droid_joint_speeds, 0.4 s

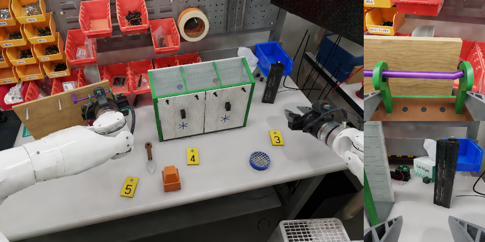R joints 25 3 -33 -101 85 11 3, 579 -402 152, 93 19 -33, 20 -98 0, 46. L joints -27 -47 34 -102 -126 -13 65, 660 249 199, 89 30 -35, 33 -94 3, 77. Camera -8 10 774, 69 -3 -73, -8 -100 -3

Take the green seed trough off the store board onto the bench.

[0.00, 0.00, 0.00, 0.00, 0.00, 0.00, 0.00, 0.46, 0.03, -0.10, -0.03, 0.06, -0.03, -0.01, 0.03, 0.56]
